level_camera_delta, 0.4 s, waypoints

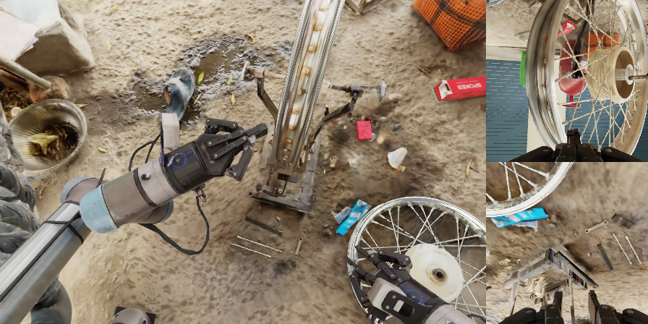R 218 596 -50, -38 77 52, -80 0 -60, 31. L 3 374 176, 89 -3 45, -45 4 89, 0. Camera 851, -7 95 30, 100 7 0

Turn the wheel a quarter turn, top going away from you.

R500500500500500500499 L516476506502500500499
